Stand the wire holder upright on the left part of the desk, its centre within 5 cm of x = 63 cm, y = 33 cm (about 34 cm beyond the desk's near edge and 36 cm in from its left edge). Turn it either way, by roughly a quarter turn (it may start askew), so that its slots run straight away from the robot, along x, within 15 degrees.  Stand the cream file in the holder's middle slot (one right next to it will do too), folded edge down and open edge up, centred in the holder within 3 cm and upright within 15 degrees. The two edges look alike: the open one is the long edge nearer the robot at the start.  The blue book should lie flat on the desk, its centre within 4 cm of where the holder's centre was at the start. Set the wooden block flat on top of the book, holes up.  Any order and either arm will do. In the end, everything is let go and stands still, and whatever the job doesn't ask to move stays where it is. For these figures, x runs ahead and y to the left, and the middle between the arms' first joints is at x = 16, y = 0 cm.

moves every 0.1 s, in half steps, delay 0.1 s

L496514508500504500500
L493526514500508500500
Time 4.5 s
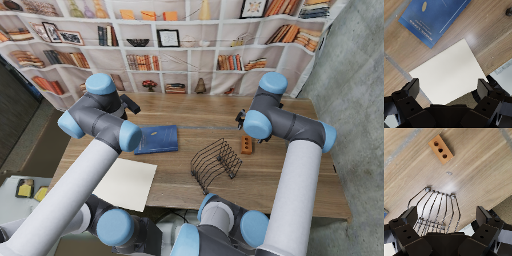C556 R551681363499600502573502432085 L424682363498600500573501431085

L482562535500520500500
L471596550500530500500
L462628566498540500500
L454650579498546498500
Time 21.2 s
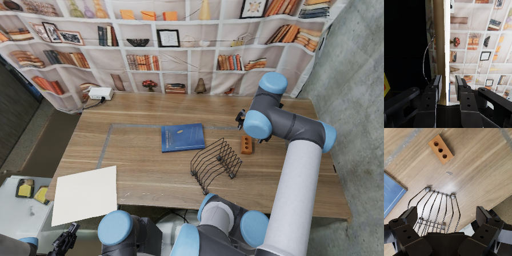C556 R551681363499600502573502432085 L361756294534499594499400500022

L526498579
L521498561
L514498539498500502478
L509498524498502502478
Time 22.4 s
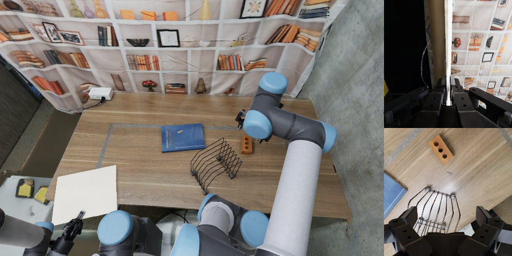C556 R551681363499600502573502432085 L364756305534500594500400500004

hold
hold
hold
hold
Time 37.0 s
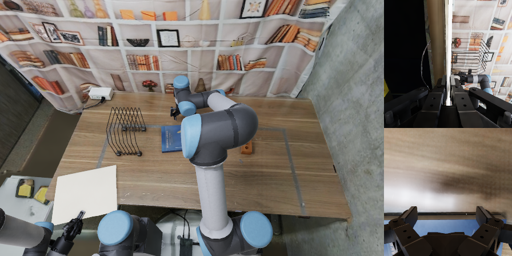C556 R480748433500600500600500509085 L364756305534500594500400500004

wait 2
R488494501
R478490499
R456492496
R436492496
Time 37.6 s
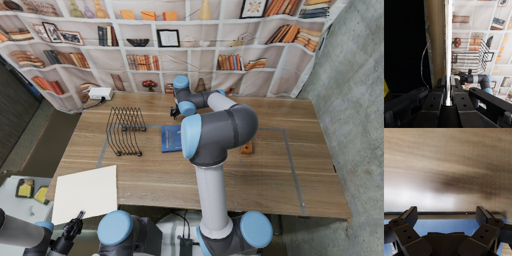C556 R479748433500600500600500509085 L364756305534500594500400500004

R434500496
R438508493
R454510495
R468510496
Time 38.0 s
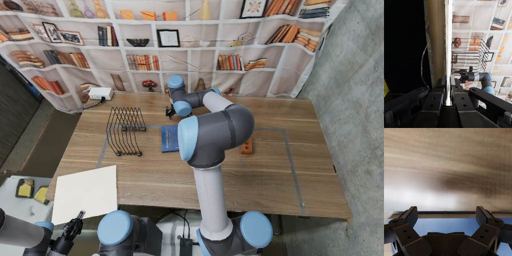C556 R472747432500600500600500509085 L364756305534500594500400500004

R480508497
R488506499
R492506500
R496504500
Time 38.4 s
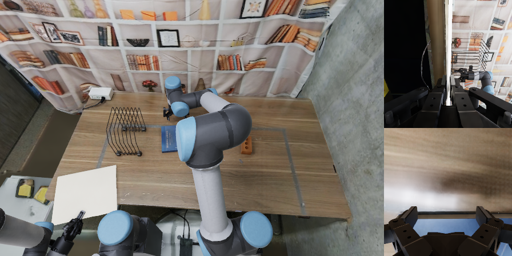C556 R469748432500600500600500509085 L364756305534500594500400500004

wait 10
R502506500
R502514500
R500530498
R498546498500498500500
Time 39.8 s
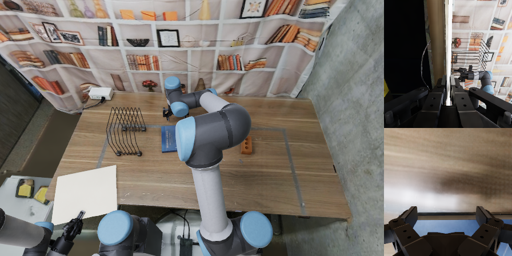C556 R469749432500600500600500509085 L364756305534500594500400500004

R500552494
R499554490
R498542472500494500500
R497532454500490500500
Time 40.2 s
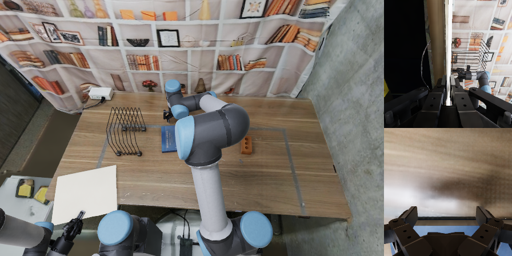C556 R469754431500600500600500510085 L364756305534500594500400500004

R492520428500480500500
R489510406500472500500
R488502388500464500500
R489500376500458500500
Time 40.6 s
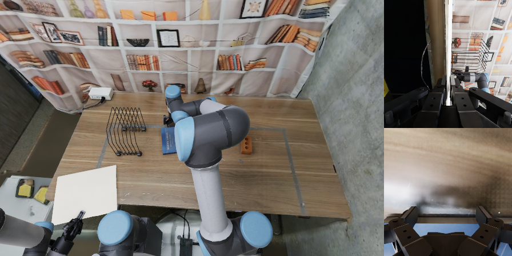C556 R469757423500600500598500518085 L364756305534500594500400500004

R493498370500454500500
R497498366500452500500
R505498366500452500500
R509498365500452500500
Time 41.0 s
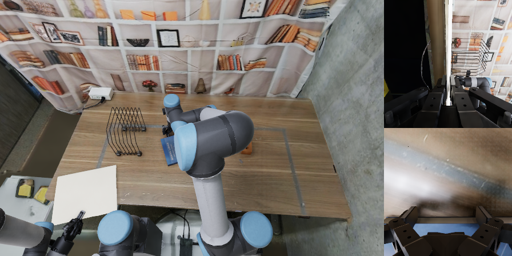C556 R469757408500600500593500536085 L364756305534500594500400500004

R517498367500452500500
R523496367500452500500
R531496368500452500500
R537496370500452500500
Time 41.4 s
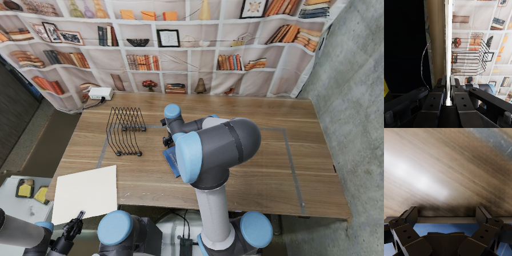C556 R471757392500600500584500554085 L364756305534500594500400500004

R543498371500452500500
R549498375500452500500
R555498379502452500500
R562498380502452500500
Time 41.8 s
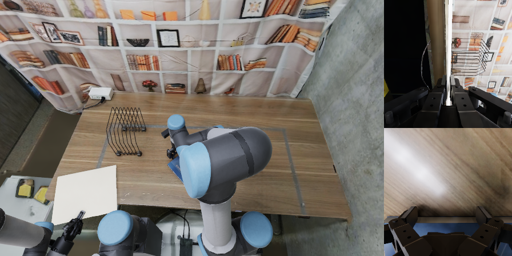C556 R476757379500600499574500567085 L364756305534500594500400500004

R570498386502452500500
R576498390500452500500
R578498398500454500500
R581498401500454500500
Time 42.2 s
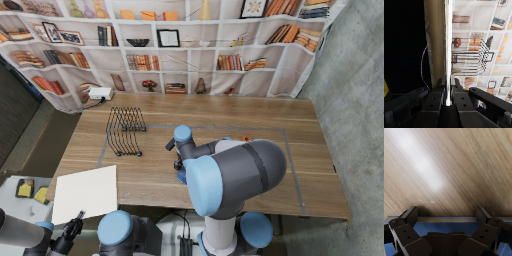C556 R484756365500600500559500581085 L364756305534500594500400500004

R570498420500462500500
R557500437500470500500
R538500458500480500500
R523500475500488500500
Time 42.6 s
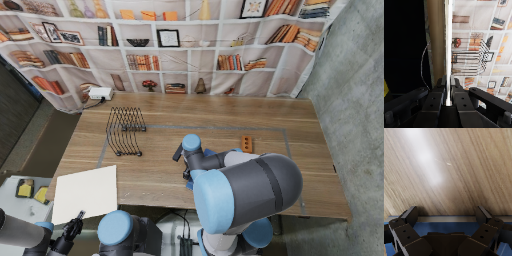C556 R492756355500600500545500589085 L364756305534500594500400500004

R513500487500494500500
R508500494
R504500498
hold
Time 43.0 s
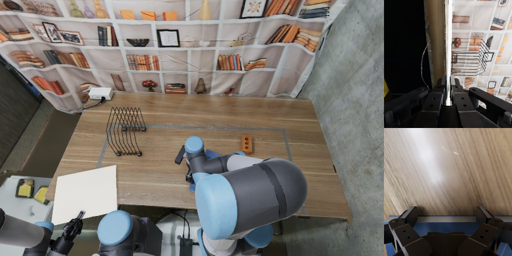C556 R495756353500600500541500591085 L364756305534500594500400500004

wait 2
R498496500
R494492502
R494468508
R495444514500502500500
R524412529502514500500
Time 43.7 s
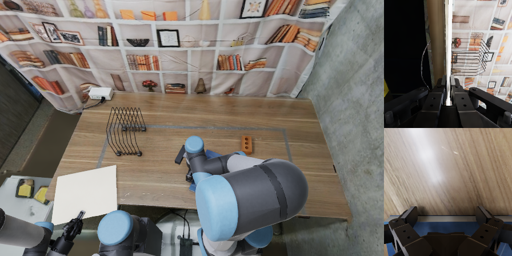C556 R494754353500600499541501591085 L364756305534500594500400500004

R552386541502526500500
R593380559502546500500
R624378571502562500500
R651396580500576500500
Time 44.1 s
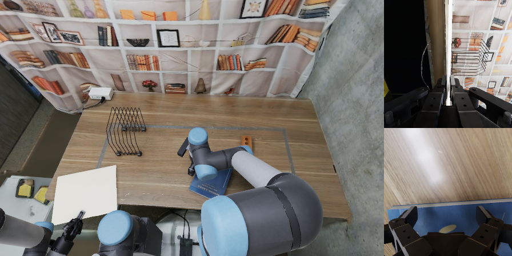C556 R502742358500600500553500585085 L364756305534500594500400500004

R669412587500584500500
R681438592500588500500
R690458596502590500500
R694484598502590500500
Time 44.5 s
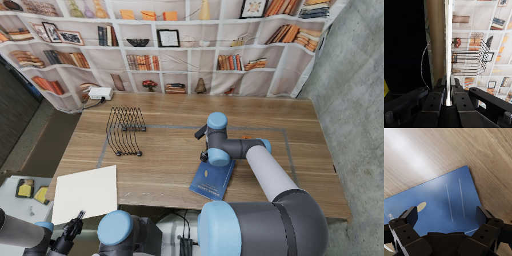C556 R519733367500600499576501565085 L364756305534500594500400500004

R696502597502590500500
R696526597500590500500
R694544596500590500500
R677562588500588500500
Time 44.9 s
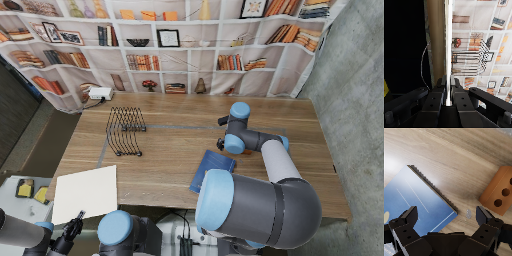C556 R542733379500600500594500533085 L364756305534500594500400500004

R661574581500584500500
R624572565502568500500
R591566549502554500500
R558550533502536500500
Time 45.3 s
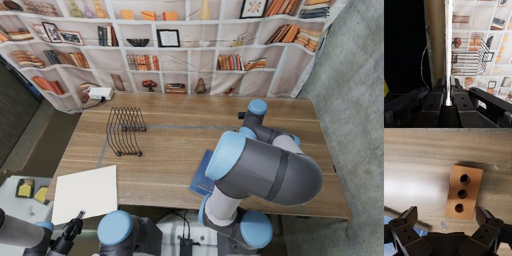C556 R563742389500600500600500496085 L364756305534500594500400500004

R535534522500522500500
R519520515500512500500
R511510509
R506506508
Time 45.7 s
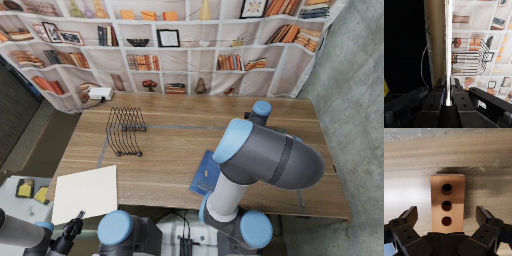C556 R567746391500600500599500488085 L364756305534500594500400500004

R504502506
R502500506
R502500506
R502500504
R502500504
R502498504
R500500504
R500500504
R500500504
R500500504
R500500504
R500498504
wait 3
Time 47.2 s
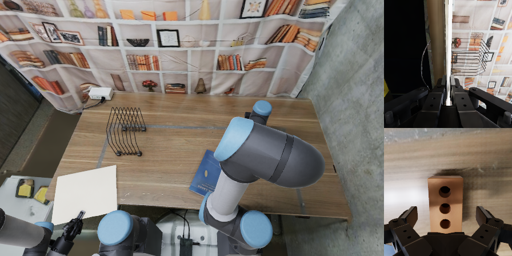C556 R567746392500600500599500487085 L364756305534500594500400500004

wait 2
R498506500
R498512500
R498526498
R498536498
R498542496
R498544496
R498538496
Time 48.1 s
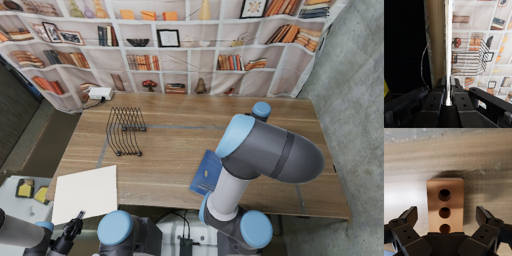C556 R567750392500600500599500487085 L364756305534500594500400500004

R498530496
R498520496
R498514496
R498508496
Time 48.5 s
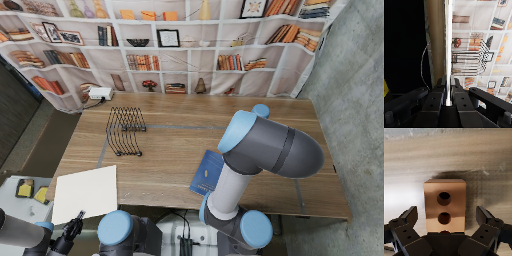C556 R567753392500600500599500487085 L364756305534500594500400500004

R498506496
R498504496
R498504496
R498504496
R498504496
R498502496
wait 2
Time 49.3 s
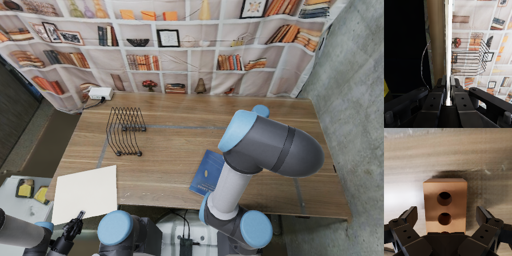C556 R567754392500600500599500487085 L364756305534500594500400500004

hold
hold
hold
R500498502500498500460
R500498502500498500460
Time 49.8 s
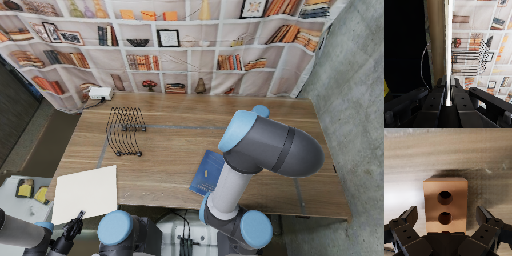C556 R567754391500600500599500487085 L364756305534500594500400500004

R500498500500498500460
hold
R500498502500500500460
R500498502502500500460
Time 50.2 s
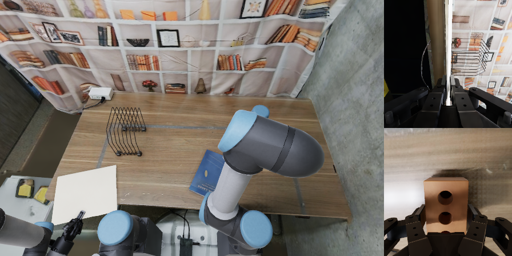C556 R567754391500600499599500487050 L364756305534500594500400500004

R498488500500500500460
R498478498500500500460
R479450483500500500460
R464424470
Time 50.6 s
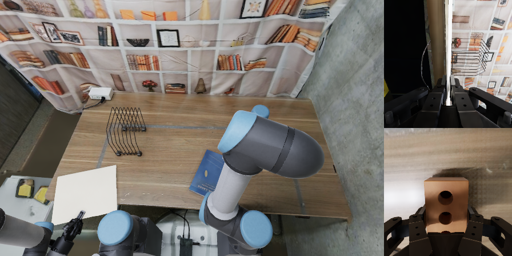C556 R566753391499600499599500487050 L364756305534500594500400500004

R435412445
R410410425
R389422406
R374436393
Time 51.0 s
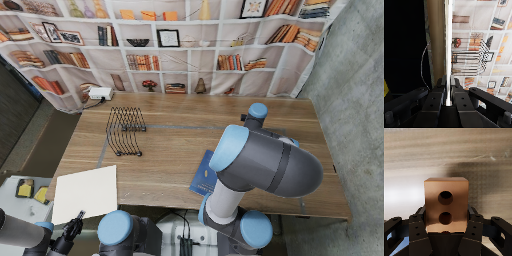C556 R558742384500600499599500487050 L364756305534500594500400500004

R365454383
R361470379
R359486378
R357500378
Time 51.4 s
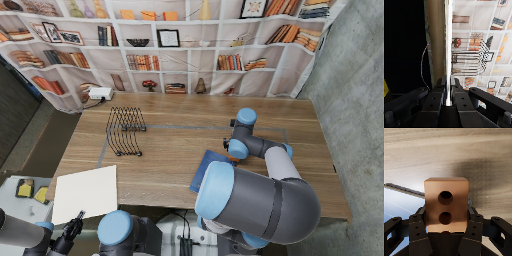C556 R542737370500600499599500487050 L364756305534500594500400500004

R365522383
R372540387
R397554410
R420562428
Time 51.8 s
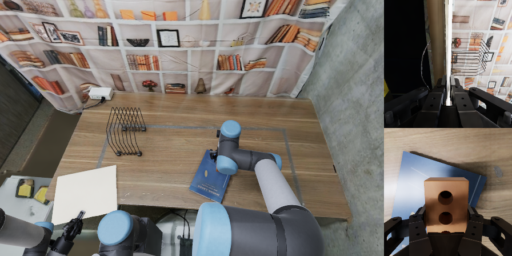C556 R526740357500600499599500487050 L364756305534500594500400500004

R449556455
R468548472
R483536485
R492526492
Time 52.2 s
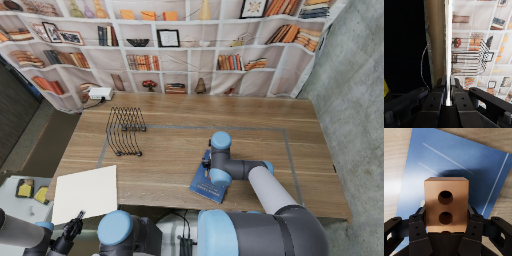C556 R520747351500600500599500487050 L364756305534500594500400500004

R496516496
R498510500
R500504500
hold
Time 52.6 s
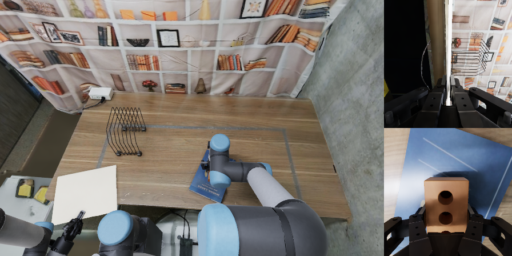C556 R519748351500600500599500487050 L364756305534500594500400500004

R500502500500500500536
R500500500500500500536
R500500500500500500536
R500500500500500500536
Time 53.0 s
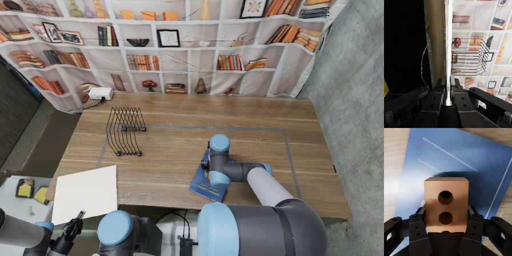C556 R519749351500600500599500487056 L364756305534500594500400500004

R500486500500500500530
R500472500500500500515
R500430502
R500392502
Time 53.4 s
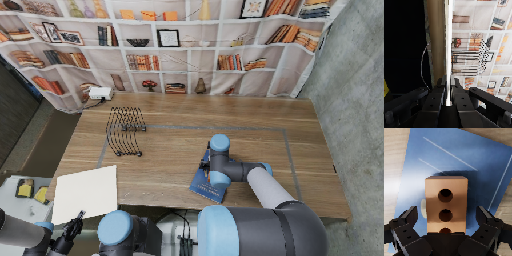C556 R519747350500600499599500487085 L364756305534500594500400500004

R500364504
R500348502
R500366502
R500388502
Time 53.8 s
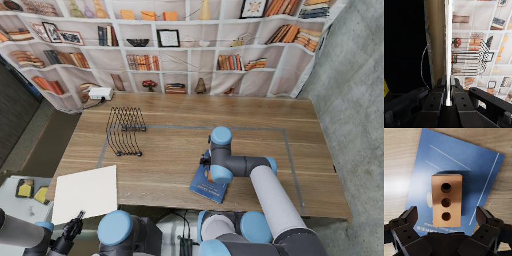C556 R519731351500600499599500487085 L364756305534500594500400500004

R500420502
R500446502
R500468502
R500480502
